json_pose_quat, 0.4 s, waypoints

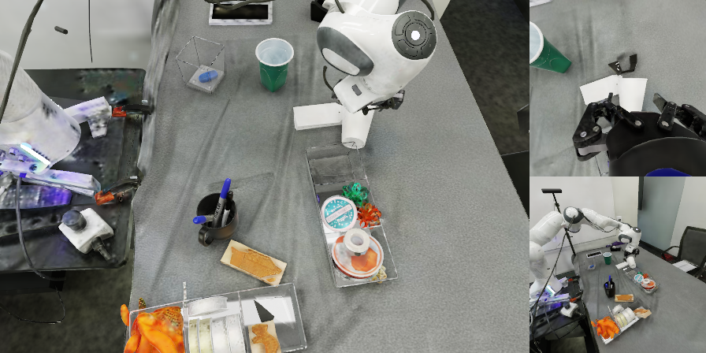R 744 33 101, 10 38 -92, 96 -29 -2, 88. Camera 464 -479 752, 4 45 -89, 100 -8 1
{"arm": {"position": [0.744, 0.033, 0.101], "rotation": [0.126, -0.787, -0.583, -0.157], "gripper": 0.088}}

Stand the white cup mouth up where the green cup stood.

{"arm": {"position": [0.750, 0.037, 0.042], "rotation": [0.118, -0.789, -0.582, -0.157]}}
